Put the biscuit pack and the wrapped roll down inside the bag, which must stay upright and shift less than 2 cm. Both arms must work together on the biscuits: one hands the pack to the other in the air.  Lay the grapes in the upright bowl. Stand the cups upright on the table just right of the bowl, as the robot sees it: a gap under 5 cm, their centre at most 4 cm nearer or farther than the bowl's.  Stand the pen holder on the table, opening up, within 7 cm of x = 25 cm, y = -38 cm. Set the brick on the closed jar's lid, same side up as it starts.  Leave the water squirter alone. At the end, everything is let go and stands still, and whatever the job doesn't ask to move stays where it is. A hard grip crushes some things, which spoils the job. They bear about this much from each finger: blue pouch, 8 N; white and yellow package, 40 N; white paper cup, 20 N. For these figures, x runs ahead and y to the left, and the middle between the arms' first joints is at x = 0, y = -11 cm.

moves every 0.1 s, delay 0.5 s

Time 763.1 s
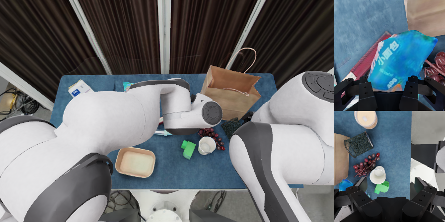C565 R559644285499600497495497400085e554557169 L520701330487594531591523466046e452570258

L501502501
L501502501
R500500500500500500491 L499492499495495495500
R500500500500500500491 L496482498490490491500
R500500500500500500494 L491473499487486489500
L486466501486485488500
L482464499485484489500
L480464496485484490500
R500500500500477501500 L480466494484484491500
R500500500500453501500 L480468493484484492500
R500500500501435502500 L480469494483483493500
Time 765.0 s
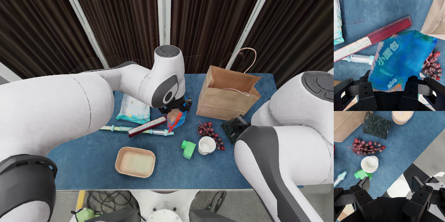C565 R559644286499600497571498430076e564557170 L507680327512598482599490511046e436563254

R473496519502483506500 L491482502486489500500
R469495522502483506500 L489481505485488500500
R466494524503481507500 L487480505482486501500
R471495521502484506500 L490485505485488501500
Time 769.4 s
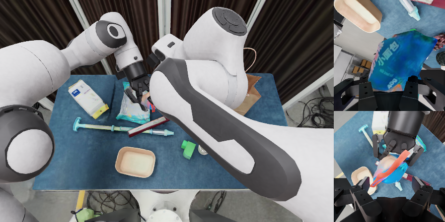C565 R492631325461591511561517577076e563549211 L484656325539554425576527559046e423578270

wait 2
R495514501
R491525503
R489534504
R492530503
R493528502
R494523501
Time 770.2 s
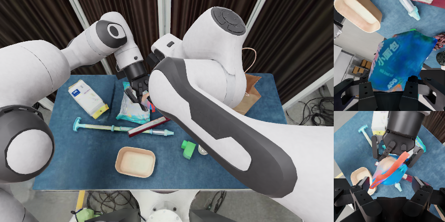C565 R492631326461591511561517578076e562549212 L484656325539554425576527559046e423578270

R495520500
R496518499
R497516498
R497514498
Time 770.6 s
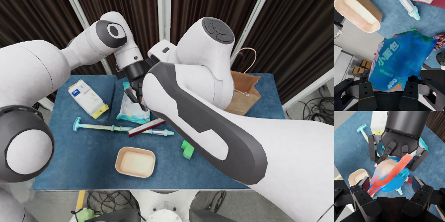C565 R489638328461591511561517578076e558549215 L484656325539554425576526559046e423577270

R497513498
R497513498
R497513498
R499511497
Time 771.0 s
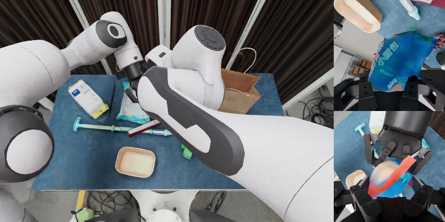C565 R487644329461591511561517578076e555550218 L484656325539554425576526559046e423577270

R500508497
R501506496
R501504496
R501503496
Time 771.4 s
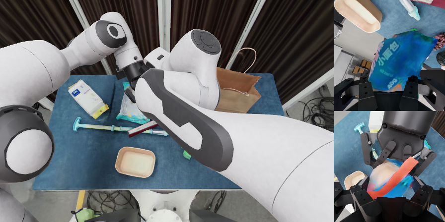C565 R485646329461591511561517578076e553550219 L484656325539554425576526559046e423577270

R501503496
R501503496
R501502496
R500500497
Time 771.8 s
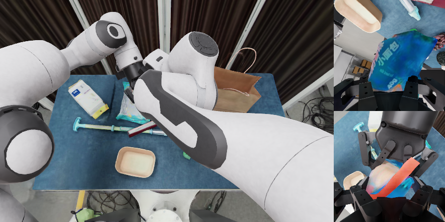C565 R485648329461591511561517578076e552550220 L484656325539554425576526559046e423577270

R500498498
R500497498
R500497499
R500498499
hold
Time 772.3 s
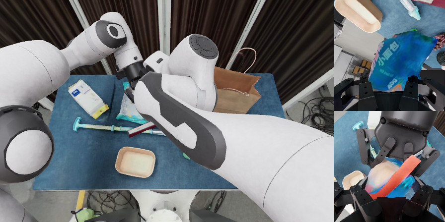C565 R485649329461592511561517577076e552550220 L484656325539554425576526559046e423577270

hold
hold
hold
hold
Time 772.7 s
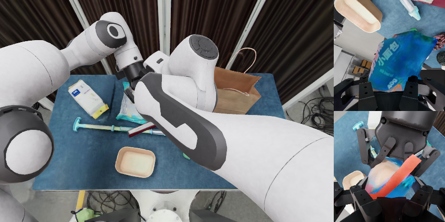C565 R485649329461591511561517578076e552550220 L484656325539554425576526559046e423577270

R499500499499500500475
R498499498499500500475
R499500498499500500478
R500500499499500500487
R502501500
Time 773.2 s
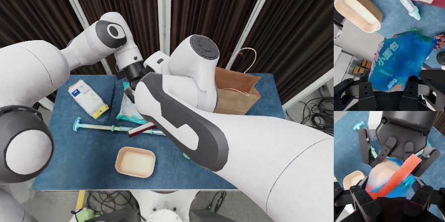C565 R485649328461591511561517578076e552550219 L484656325539554425576526559046e423577270

R502502500 L501499499
R502502500 L501499499
R502502500 L501498499
R502502500 L501498499
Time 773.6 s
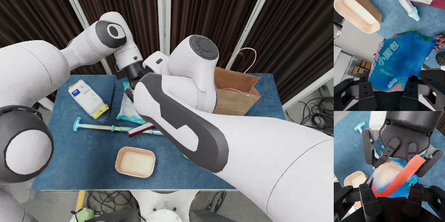C565 R484648328460591511560517578053e553550219 L484656325539554426576526559046e423577270

R502502500 L500498499
R502502500 L500498499
R502502500
R502502501
R502501501
R501501501 L500498500
R501501501 L500498500500500499540
R501501501 L500498500500500499540
L500498501500500500537
L500499502500500500528
R497499501 L492496515500499500520
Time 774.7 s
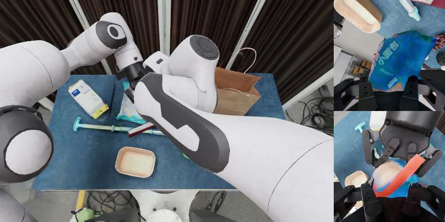C565 R484648328460591510560518578051e553550219 L484656325539554426576526559046e423577270

R496499500 L485493528500499500512
R496499500 L478489538
R496498500 L480495535
R498499500 L476502536502500502500
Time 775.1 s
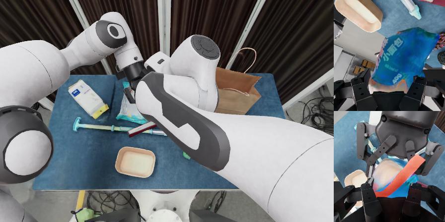C565 R486649328460591510561518577051e553550219 L484655324538554425577526558069e423577269

R498498500 L473509538505501505500
R498498501 L469511540508501506500
R498498501 L477511532506502505500
R508491504499504499500 L474516529508502506500
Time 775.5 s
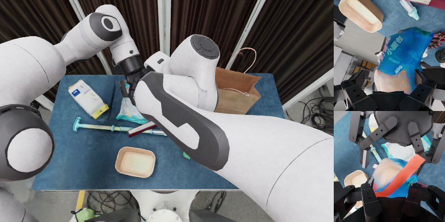C565 R485649328461591510561518577051e552550220 L480651329540554426577525559085e422579271

R518484507497508498500 L470522527510503507500
R527477510495512497500 L464526528513503508500
R525479508495510498500 L472524525511502506500
R530479508495511497500 L470524524512502507500
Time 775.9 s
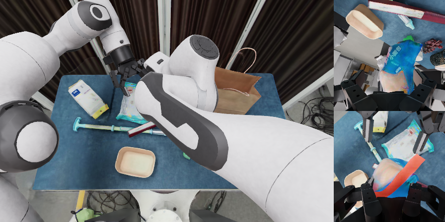C565 R485649328461591510561518577051e552550220 L472649338539559429576523561085e421583274

R533481507494512497500 L466525524514502508500
R537482508493514496500 L460527526516502509500
R530485506494511497500 L467522519513502507500
R531485507495512497500 L466522516513502508500
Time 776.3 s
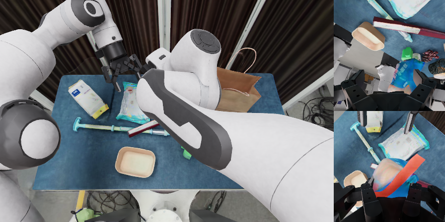C565 R488647330463592510566518573051e553550219 L463652344535567434576521562085e420584274

R533486507494513496500 L463523516513502508500
R537485508494514496500 L458526518515503509500
R530487507495511497500 L465521513512503508500
R532487507495512496500 L464521513512503508500
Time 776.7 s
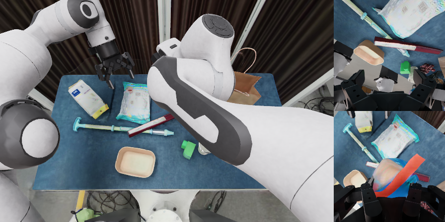C565 R497642332467594509574520564051e555550219 L454657351530576442576518563085e420584274

R533487508495513496500 L462522514513503509500
R537486509495514495500 L458525517515503510500
R530488508496511496500 L466521512511502508500
R531489509496512496500 L464521511511503508500
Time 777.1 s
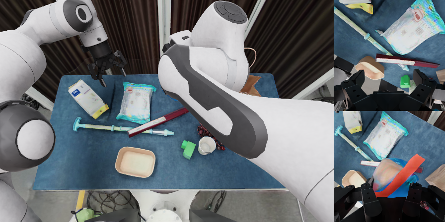C565 R505639335471595508582520554051e556550219 L444662357525584452575514564085e419581272

R533489509495513495500 L462521513513503509500
R537489511495515494500 L458523516515503510500
R531491510496512495500 L466519511511503508500
R532492512496512495500 L465519511511503508500
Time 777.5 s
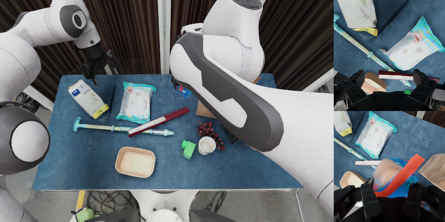C565 R514635337475597507588520543051e557550219 L434667362519591462576511564085e417579270

R533492512495513495500 L462520514512504509500
R538491514495515494500 L458522517514504510500
R531493512496512495500 L467518512511503508500
R532493512496513494500 L466518511511503508500
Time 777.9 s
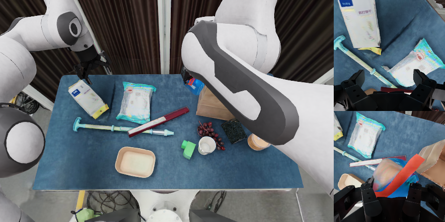C565 R523632339479598506593518532051e557550219 L424672367513596473576508565085e416578269

R534493512496514494500 L464519513512503509500
R538492513496515494500 L459520516514504510500
R531493511497512495500 L467517511511504508500
R533494512497512494500 L467518511511504508500
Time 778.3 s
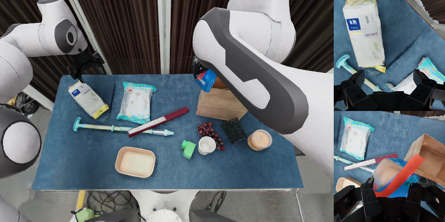C565 R532630342483598505597515520051e557550221 L414677372506599484577505564085e415577267

R534494512497513494500 L465519514512504509500
R538494513496515493500 L461521517514504510500
R532495511497512495500 L469518513511503508500
R532499511497513494500 L468521514511503507500
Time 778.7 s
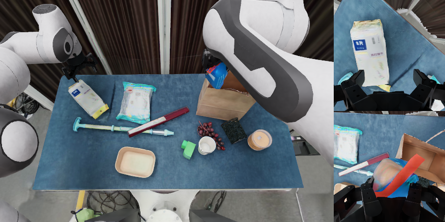C565 R541628345488599504599512507051e556551223 L404681377499600496577503563085e413577267

R533503511497514494500 L466523518512504508500
R534506511497514494500 L464525520513504509500
R529506510497512495500 L470523517510504508500
R521503507498508496500 L476524515509503507500
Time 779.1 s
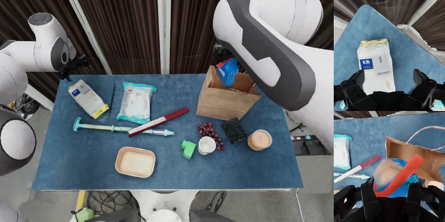C565 R550626347493600503600508495051e555551226 L393685381492599508578502562085e412577267

R512501505498505497500 L481523514508503506500
R507498503499503498500 L485522514508503506500
R505498501499503498500 L487521512507502505500
R505498501499502498500 L490519511506502505500
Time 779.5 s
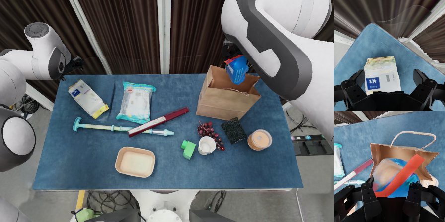C565 R558627350497600502599503483051e554552229 L383689385485597519580500561085e410579268

R505498500 L493516510506501504500
R505498501 L494514510505501504500
R504499501 L495513509505500504500
R503500501 L495513509505500504500
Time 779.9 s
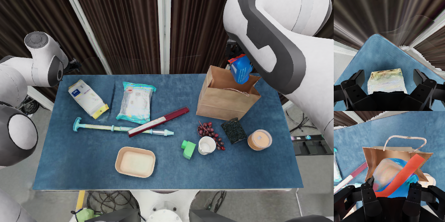C565 R561628351499600501598502479051e553553231 L376693388481595526581500559085e408582270

L495514509505500503500
L497512508504500503500
L499511507503500502500
L500509507503500502500
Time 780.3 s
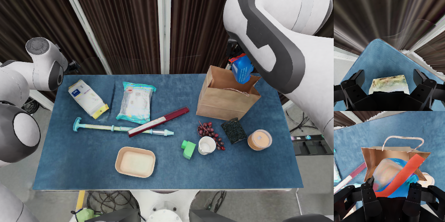C565 R562627351500600500598500478051e553553231 L373696389479593530582500558085e408584271

L501507507502500502500
L501507507
L501507506
L501507506
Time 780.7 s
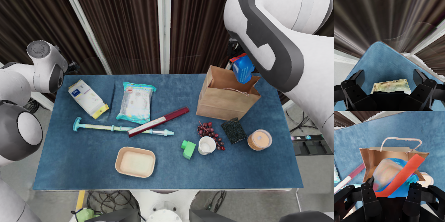C565 R562628351500600500597500477051e553553232 L372698390478592532582500558085e408585272

L500506505
L499503504
L498500503
L498498502
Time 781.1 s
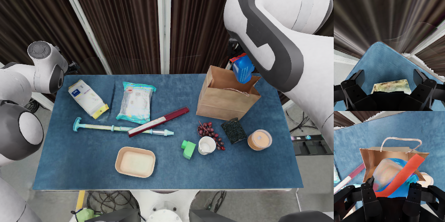C565 R562628351500600500597500477051e553553232 L372698390477592533582500558085e408586272

L499498501
hold
hold
L501501498
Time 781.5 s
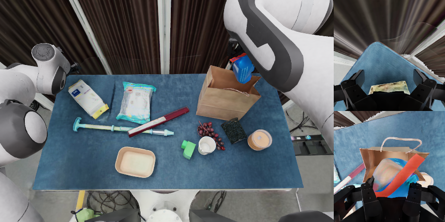C565 R562628351500600500597500477051e553553232 L372700391476591534582500558085e409587274

L501501498
L501501498
L501500498
hold
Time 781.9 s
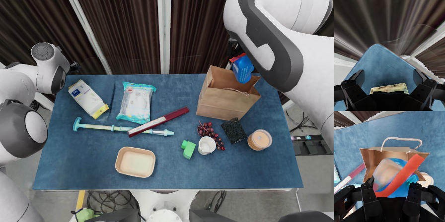C565 R562628351500600500597500478051e553553232 L372700392476591534582500558085e409587274

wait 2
R500515497
R500530496
R501537495
R501546497
R501551500
R500554502
R500541503
R499541503
R499543504502500501500
R500549504
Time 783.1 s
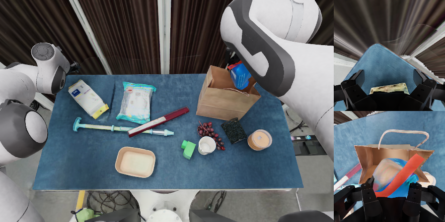C565 R562636349501600498597499477051e553553232 L372700392476591534582500558085e409587274

R500539504
R501542504502499500500
R502544504502499499500
R501546504502499498500
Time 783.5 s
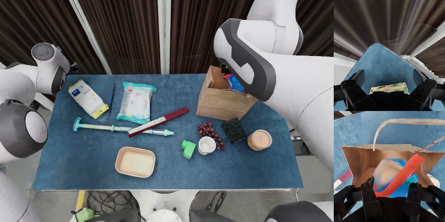C565 R563649349502600498597497477051e552554235 L372700392476591534582500558085e409587274

R503551503502499497500
R504552503501499496500
R505548503501500496500
R506542503501500496500
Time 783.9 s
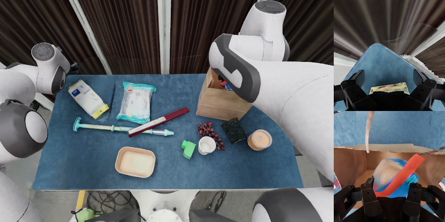C565 R563660349503600497597496477051e550556239 L372700392476591534582500558085e409587274

R505535504502500496500
R505529504502501497500
R504524504502501497500
R504517504503501498500
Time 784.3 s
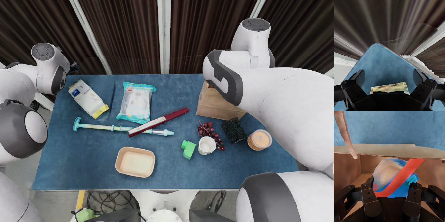C565 R564673348508600496597492478051e547559243 L372700392476591534582500558085e409587274

R504515504503501498500
R504513503503501498500
R504514502503501498500
R504515502502501498500
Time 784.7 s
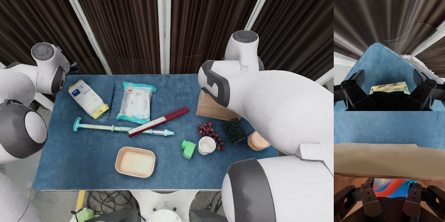C565 R565682348512599495597487479051e544562248 L372700392476591534582500558085e409587274

R504515502502501498500
R504513503502501498500
R504510503503501498500
R504507504503501499500
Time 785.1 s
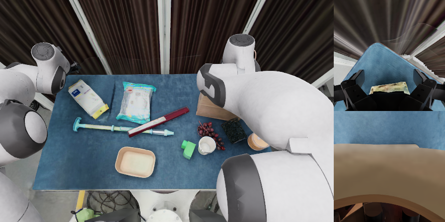C565 R565686349513599495597486479051e543563250 L372700392476591534582500558085e409587274

R504506504503501499500
R503505503503501499500
R503505503503501499500
R502505502
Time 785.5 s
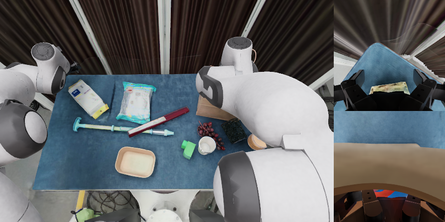C565 R565688348514599494597485479051e542564251 L372700392476591534582500558085e409587274

R502503500
R501502500
hold
hold
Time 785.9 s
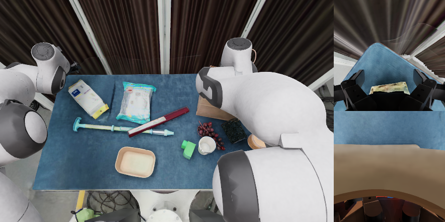C565 R566689349515599495596485478051e542565252 L372700392476591534582500558085e409587274

hold
hold
R500499500500500500510
R500499500500500500510
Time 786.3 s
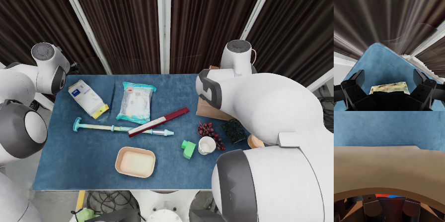C565 R566690349515599496596484477051e542565252 L372700392476591534582500558085e409587274

R500499500500500500507
hold
R497483500500500503500
R495467501501500505500
R492447501502500508500
R490431500501500511500
